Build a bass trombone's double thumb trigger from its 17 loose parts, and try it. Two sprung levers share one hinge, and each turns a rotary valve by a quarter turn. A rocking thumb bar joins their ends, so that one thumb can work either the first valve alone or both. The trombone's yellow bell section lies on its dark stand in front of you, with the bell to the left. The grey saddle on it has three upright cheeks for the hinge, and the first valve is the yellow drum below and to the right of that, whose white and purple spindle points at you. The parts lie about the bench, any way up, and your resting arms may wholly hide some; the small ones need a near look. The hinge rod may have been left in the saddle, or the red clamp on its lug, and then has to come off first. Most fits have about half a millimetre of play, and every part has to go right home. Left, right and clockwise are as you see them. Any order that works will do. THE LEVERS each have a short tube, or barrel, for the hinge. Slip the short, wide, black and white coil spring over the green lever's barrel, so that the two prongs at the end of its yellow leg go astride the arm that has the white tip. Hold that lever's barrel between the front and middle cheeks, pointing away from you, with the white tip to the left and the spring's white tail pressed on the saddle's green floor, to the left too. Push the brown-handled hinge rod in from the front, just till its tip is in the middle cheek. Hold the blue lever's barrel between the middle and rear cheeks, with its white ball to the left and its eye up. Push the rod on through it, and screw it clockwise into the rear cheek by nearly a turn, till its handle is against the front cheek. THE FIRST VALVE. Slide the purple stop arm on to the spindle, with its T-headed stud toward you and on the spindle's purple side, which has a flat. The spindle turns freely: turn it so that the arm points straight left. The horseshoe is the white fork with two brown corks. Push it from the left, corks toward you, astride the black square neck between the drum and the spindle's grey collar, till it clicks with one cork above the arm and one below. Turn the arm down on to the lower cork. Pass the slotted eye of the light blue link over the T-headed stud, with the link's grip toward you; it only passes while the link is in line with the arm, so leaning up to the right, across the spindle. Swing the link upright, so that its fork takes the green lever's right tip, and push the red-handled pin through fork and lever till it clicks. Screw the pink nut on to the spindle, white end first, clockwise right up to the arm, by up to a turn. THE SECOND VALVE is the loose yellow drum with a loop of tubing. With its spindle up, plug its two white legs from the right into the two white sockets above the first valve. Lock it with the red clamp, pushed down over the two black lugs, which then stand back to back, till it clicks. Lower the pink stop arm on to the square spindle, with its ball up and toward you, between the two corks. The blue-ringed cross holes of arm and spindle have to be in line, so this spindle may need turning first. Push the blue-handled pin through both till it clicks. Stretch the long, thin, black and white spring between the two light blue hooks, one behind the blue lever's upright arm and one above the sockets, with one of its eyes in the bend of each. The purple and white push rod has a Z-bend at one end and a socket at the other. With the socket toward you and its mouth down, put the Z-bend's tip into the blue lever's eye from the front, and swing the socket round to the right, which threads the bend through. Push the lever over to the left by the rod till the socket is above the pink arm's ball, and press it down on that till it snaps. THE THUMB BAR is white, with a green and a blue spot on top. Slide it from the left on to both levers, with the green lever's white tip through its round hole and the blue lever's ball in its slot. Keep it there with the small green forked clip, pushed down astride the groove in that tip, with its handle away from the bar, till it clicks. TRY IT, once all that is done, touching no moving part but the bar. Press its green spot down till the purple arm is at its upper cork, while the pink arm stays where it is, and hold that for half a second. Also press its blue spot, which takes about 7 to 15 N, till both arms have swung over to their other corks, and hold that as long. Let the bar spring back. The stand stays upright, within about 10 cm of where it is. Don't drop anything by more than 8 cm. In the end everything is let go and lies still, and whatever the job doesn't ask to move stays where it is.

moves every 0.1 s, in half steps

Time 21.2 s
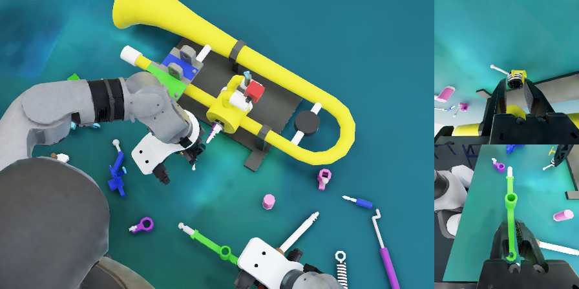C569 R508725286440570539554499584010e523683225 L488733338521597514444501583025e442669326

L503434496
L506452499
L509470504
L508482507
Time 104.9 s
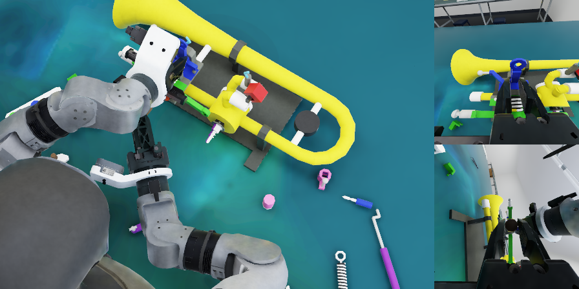C569 R467702343477486596518402490018e513693279 L485697367541550576586505450012e425687321

R518502518
R518504518
R517502521
R519502520
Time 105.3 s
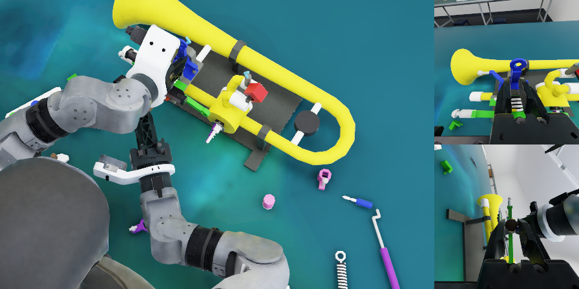C569 R467702345476485596519402489018e513693280 L485697367541550576586505450012e425687321

R520500521
R500500500500500500490
R500500500
R505500502
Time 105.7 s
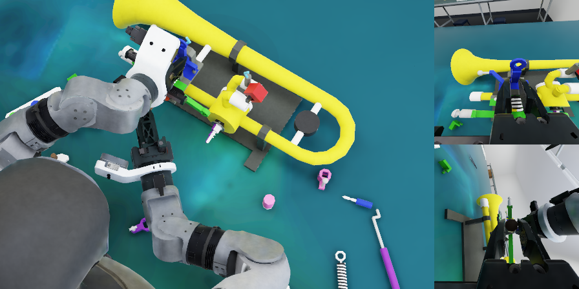C569 R468702345476485596519402489018e513693280 L485698367541550576586505450012e425687321

R504504503
R504504503
R502502499
R500498496499498498490
R502498499508498512490
R503496501518498527490
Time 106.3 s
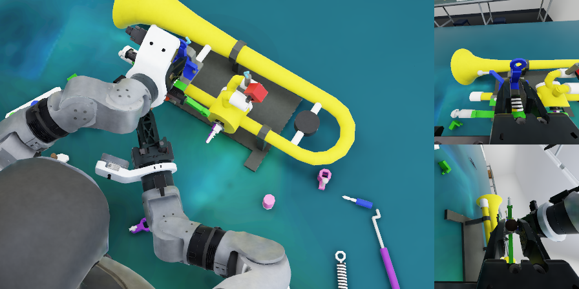C569 R468702345476482595523403487018e513693279 L485698367541550576586505450012e425687321

R507496505525500537490
R511496508524500539490
R513498512519500529490
R513500513513500521490
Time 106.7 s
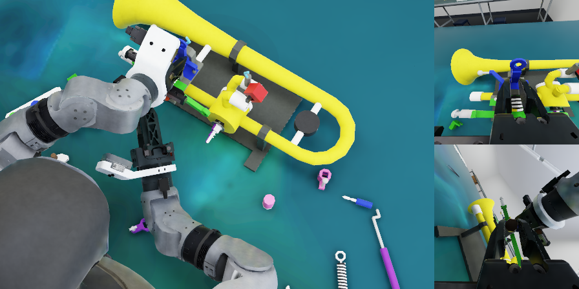C569 R469701346482465592541412475018e509697278 L485698367541550576586505450012e425687321

R510502511509500513490
R507504505504500507490
R504504503
R504504503
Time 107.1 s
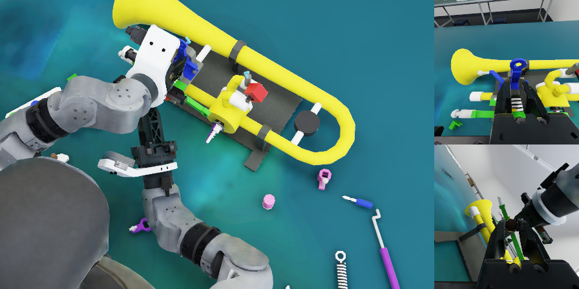C569 R469701347483461591545415472018e508697278 L485698367541550576586505450012e425687321

R504504503
R504504503
R503504501
R503504501
hold
L500500500500500500514
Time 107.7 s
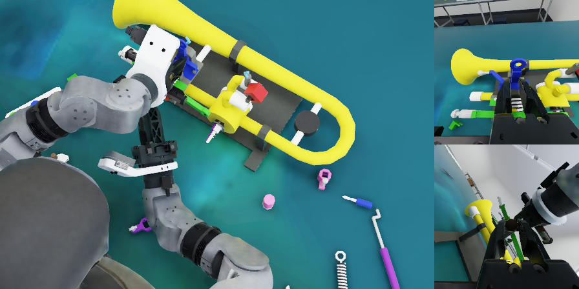C569 R470701347483461591546415472018e508697278 L485698367541550576586505450013e425687321

L500500500500500500512
L500498500500498500508
hold
hold
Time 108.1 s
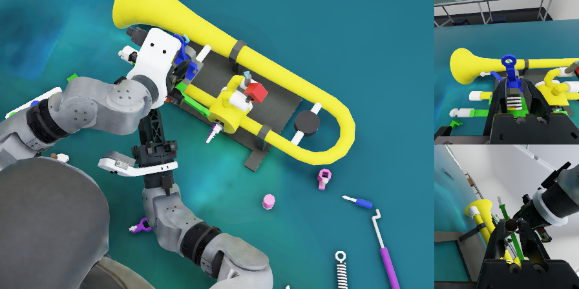C569 R470701347483461591546415472018e508697278 L485698366541551576586505450023e425688321

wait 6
R503502501
R503502501499500498514
R503502501499500498512
R502502499500500500509
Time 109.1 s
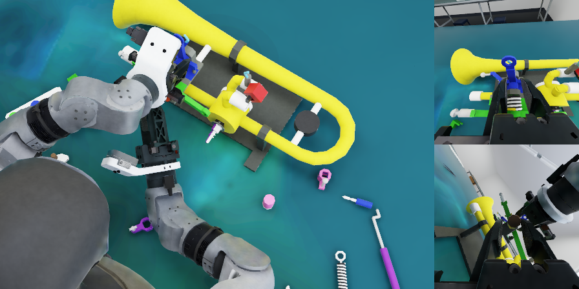C569 R471702348483464592544414474028e508697278 L485698366541551576586505450023e425688321

R496494497
R492492497
R495492498
R497494499
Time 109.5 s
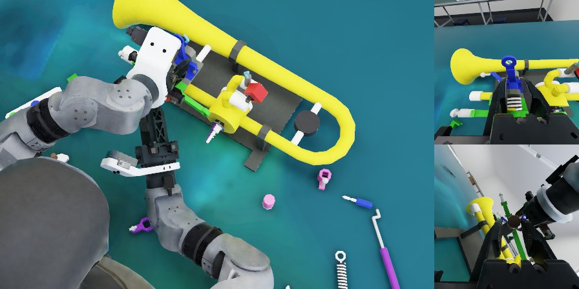C569 R471702347483463591545415474028e508697278 L485698366541551576586505450023e425688321

R497496499
R497496499
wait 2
L495496494
L491492487
